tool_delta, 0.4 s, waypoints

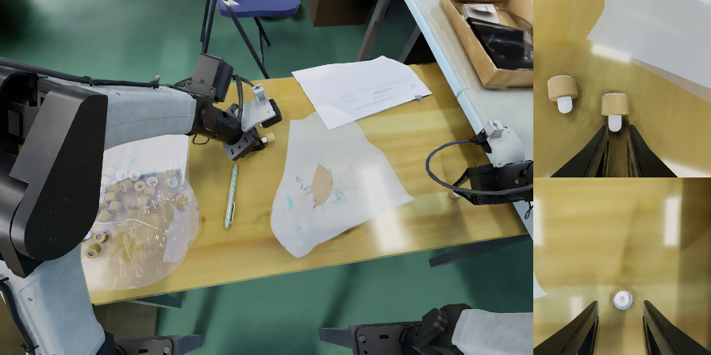R 408 499 238, -6 94 35, 99 1 14, 39. L -5 536 359, 58 78 24, 39 -1 -92, 19. Camera 551, 2 89 45, 100 -3 0

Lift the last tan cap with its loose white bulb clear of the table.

R492504522500500500501 L500500500500500500500
